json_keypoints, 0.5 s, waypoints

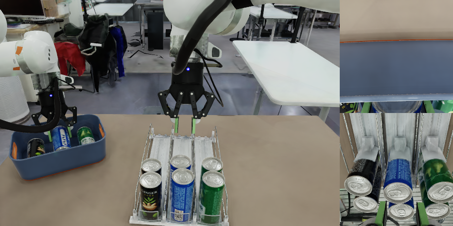R 375 -22 215, -29 2 -96, -8 -100 0, 33. L 562 387 53, -31 -14 -94, 42 -91 0, 53. Camera -153 20 558, 87 -1 -49, 0 -100 1
{"right": {"points": [408.9, -24.7, 329.9, 376.6, 4.8, 215.0, 372.5, -48.6, 215.0]}, "left": {"points": [599.5, 404.5, 165.3, 577.5, 354.4, 52.4, 546.8, 420.6, 52.6]}}

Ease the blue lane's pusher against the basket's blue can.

{"right": {"points": [408.9, -24.7, 330.0, 376.6, 4.9, 215.1, 372.5, -48.7, 215.0]}, "left": {"points": [579.3, 413.1, 315.8, 564.2, 372.7, 202.5, 556.2, 404.6, 197.1]}}
